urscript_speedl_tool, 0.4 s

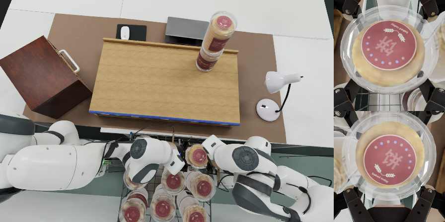R 225 808 -7, -5 100 0, 11 1 99, 86. L 150 818 0, 66 75 -7, -8 -2 -100, 85. Camera 970, 4 96 27, 100 -4 0

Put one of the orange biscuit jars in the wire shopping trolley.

speedl(in_tool([-0.067, -0.010, -0.031, 0.00, -0.08, 0.00]), a=5) # right
rq_move(0) # right
speedl(in_tool([-0.003, 0.007, -0.041, 0.01, 0.00, 0.00]), a=5) # left
rq_move(0) # left
